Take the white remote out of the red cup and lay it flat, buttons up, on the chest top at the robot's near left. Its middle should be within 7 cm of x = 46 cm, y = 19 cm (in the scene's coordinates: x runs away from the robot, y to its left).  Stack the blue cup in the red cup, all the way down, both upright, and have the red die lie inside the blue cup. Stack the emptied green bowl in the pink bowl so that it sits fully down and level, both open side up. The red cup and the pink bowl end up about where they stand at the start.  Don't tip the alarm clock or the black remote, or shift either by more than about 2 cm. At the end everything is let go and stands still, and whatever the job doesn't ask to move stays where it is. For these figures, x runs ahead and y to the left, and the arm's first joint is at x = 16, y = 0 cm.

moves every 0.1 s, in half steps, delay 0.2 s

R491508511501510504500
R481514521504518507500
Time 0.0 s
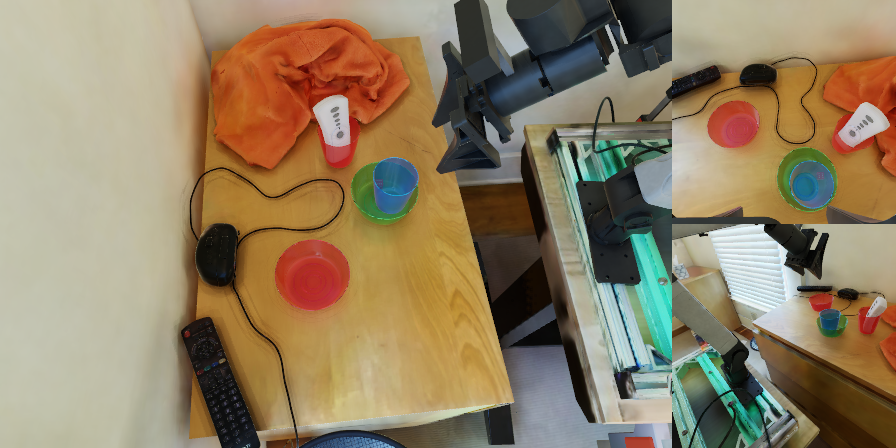C563 R532618337426567504505500600073

R464540547509542513500
R454574569510564515500
R450602589510582515500
R447618601509592513500
R451624606510596512500
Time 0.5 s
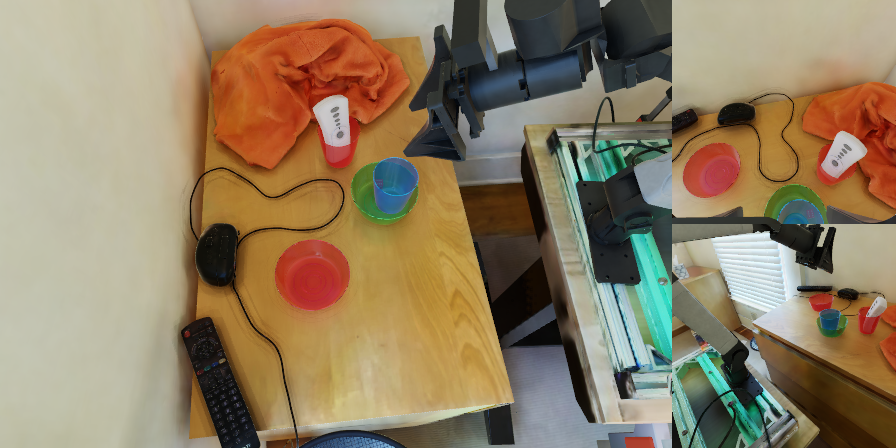C563 R519617345416548526529498596073

R457618603512596514500
R471604591510588512500
R483592581509578511500
R493562559508558509500
R494532542506544510500
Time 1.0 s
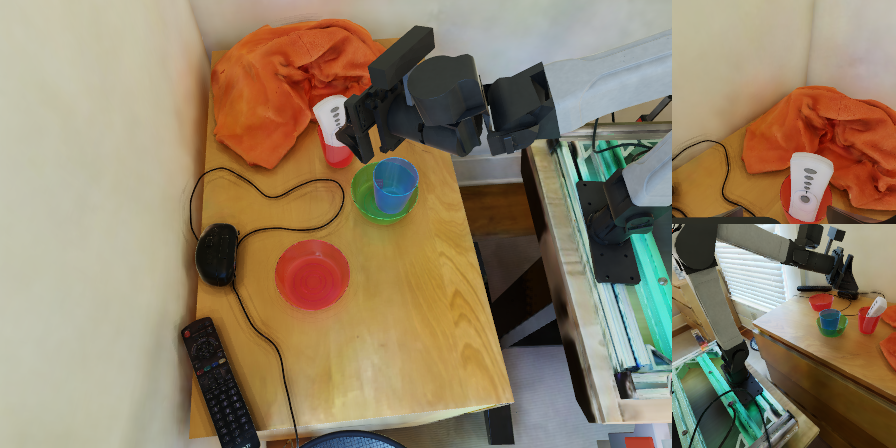C563 R506636363437534570574500567073

R498510525505528509500
R499506514502516506500
R502512506501510502500
R501516502
R500518500
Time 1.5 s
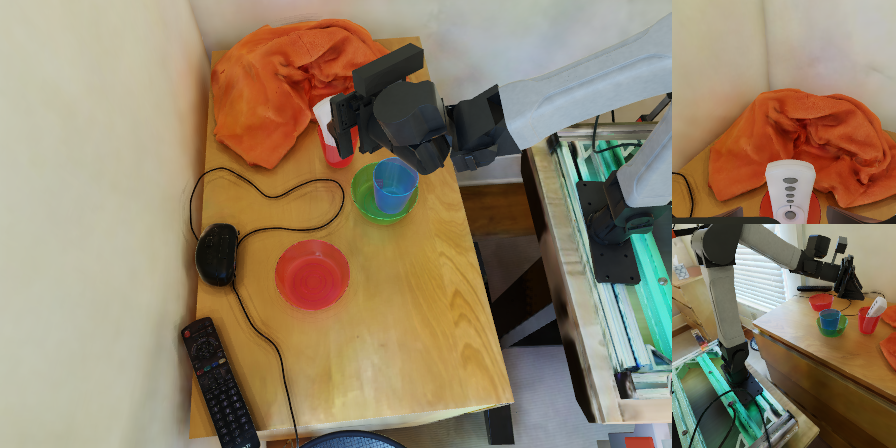C563 R505638368448528580584502554073

R500518500
R499516498
R499510498
R499504498
hold
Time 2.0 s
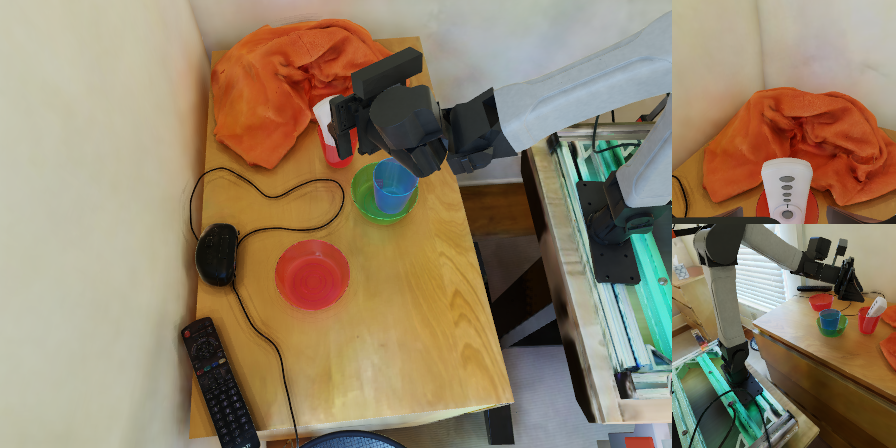C563 R505640368450529582585502552073

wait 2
R498504507504498502500
R498510513508500503500
R500522524507500496500
R508542533505500485500
R506550537504500480500
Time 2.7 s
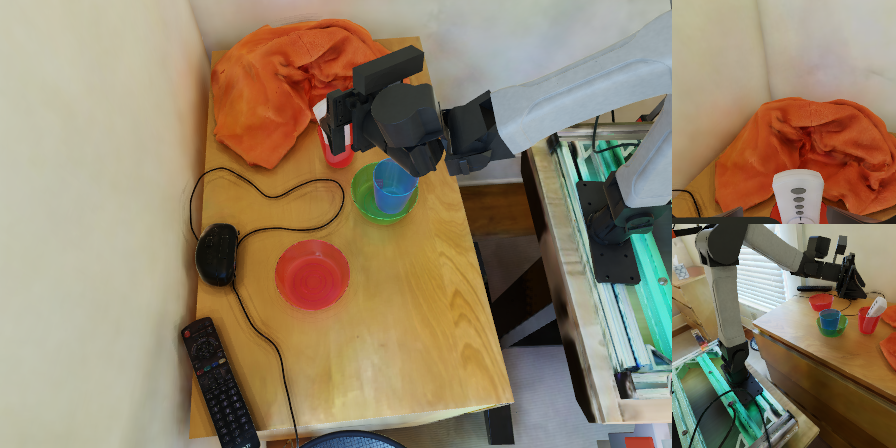C563 R501636368447522582585509552073

R500542545503498485500
R491534548502498487500
R482526547501496492500
R478518545500496494500
R479514542500494494500
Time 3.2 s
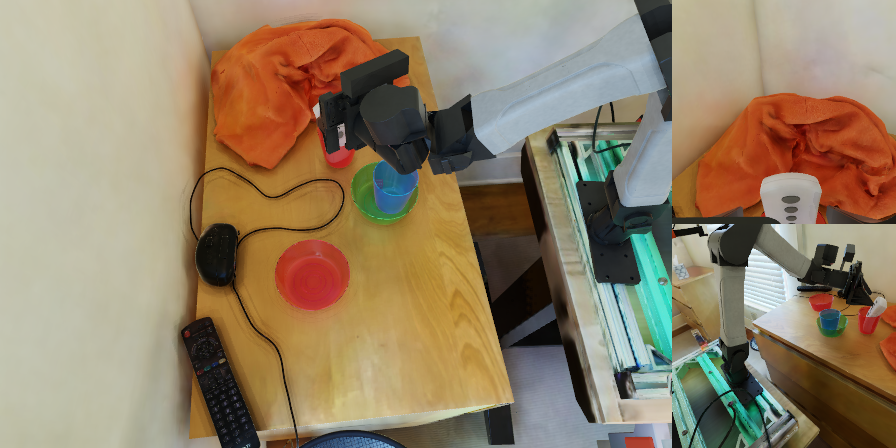C563 R499644376450524583586503551073

R485512532500494494500
R490510522500494494500
R495508512500496494500
R498504510502496496500
R501504510
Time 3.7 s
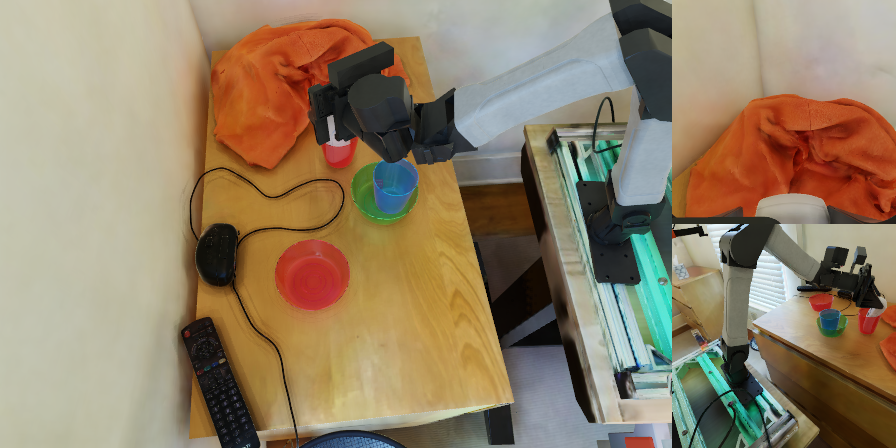C563 R496645381449525583586503552073

R502504509500498494500
R504508510500498494500
R502506509
R502506506
R501504502
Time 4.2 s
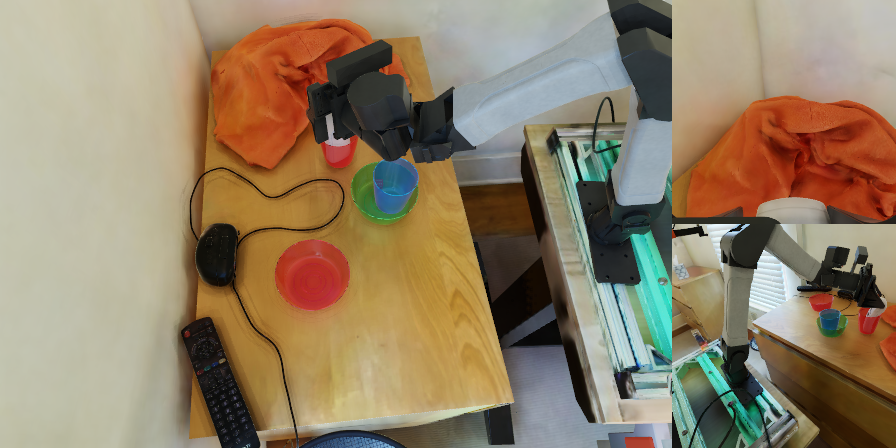C563 R496645381449524582585503552073

hold
hold
R503502500500500497460
R503502500502500499460
R502502499500500500460
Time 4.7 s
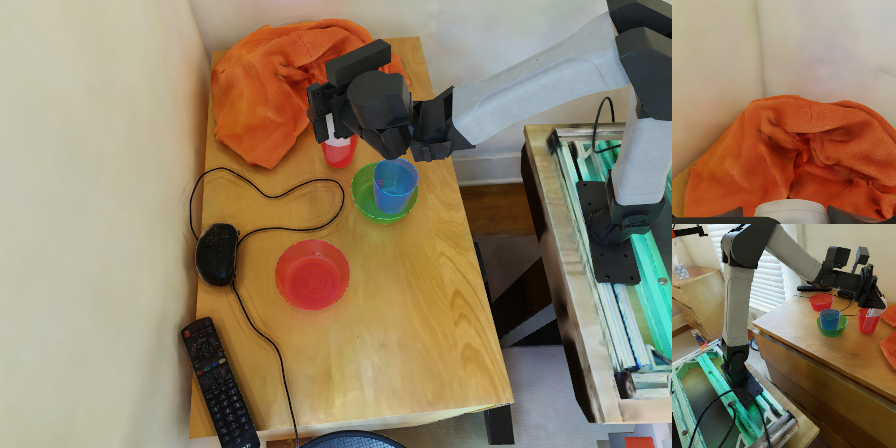C563 R496646382448525582585502553066

R503502500500500500460
R503500500500500500460
R503500500500500500460
R503464500501500507490
R506428500503500516490
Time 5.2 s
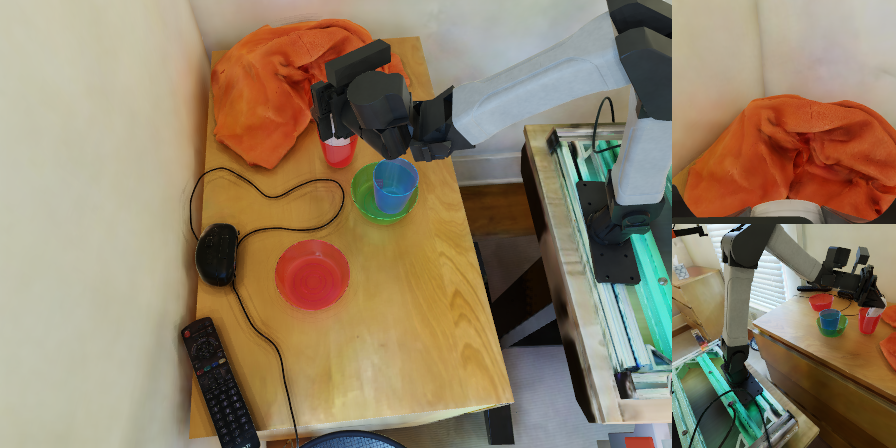C563 R496645382448525582585502553058

R509410498503500519490
R511392498504500523490
R517378498504500526490
R521378497504500526490
R526380496504500526490
R529380496504502526490
R529396496503502521490
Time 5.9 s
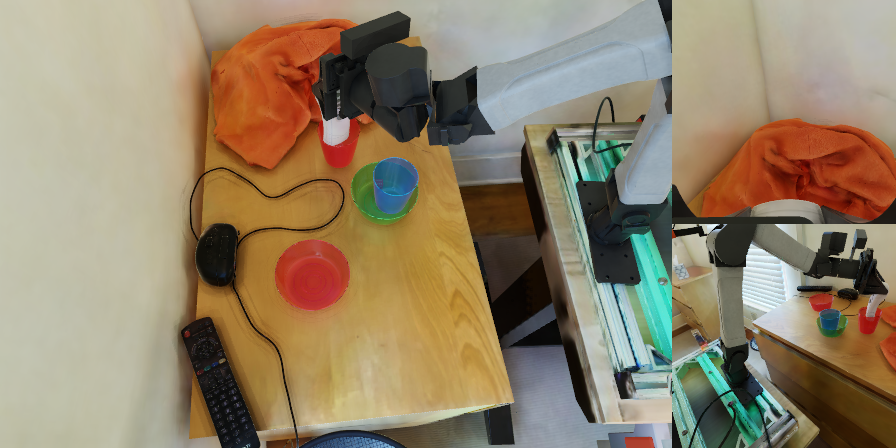C563 R497630381446518582584510553058

R529408496503502519490
R521426497502502517490
R517436498503502516490
R507476499501502507490
R498510501499502498490
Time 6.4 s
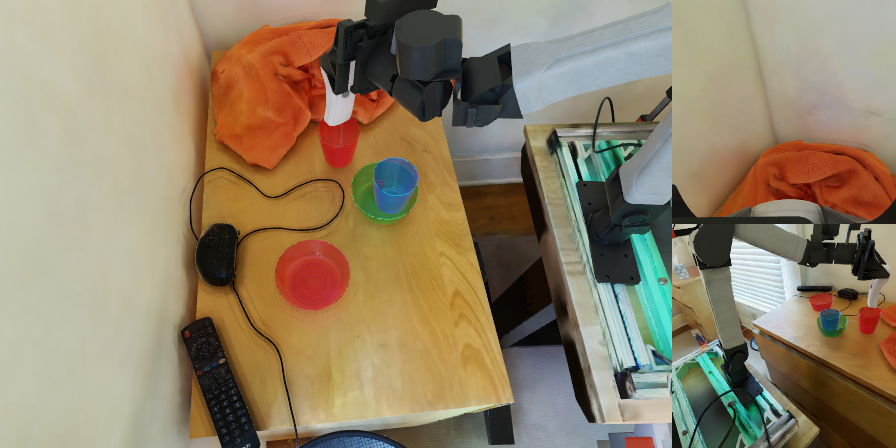C563 R501617381445512582583516553058

R498510501
R498508501
hold
R503494500
R503492500
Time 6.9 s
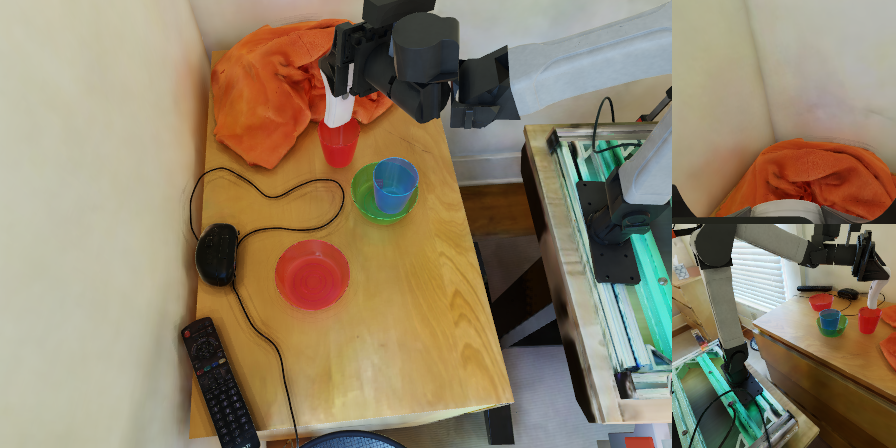C563 R500619381445513582583515553058

R503492500
R503494500
R503492500
R502492499
R500494500
R500492500
R499492498
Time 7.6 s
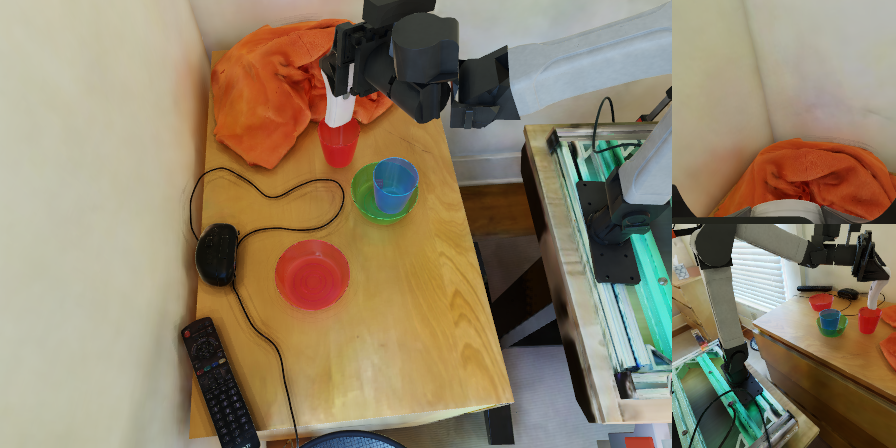C563 R500619381446513583584515553058

R500494500
R500492500
R500494500
R500494500
R500494500
R500494500
R500494500
R500494500
R500494500
R500494500
R500494500
R500494500
R500494500
R500496500
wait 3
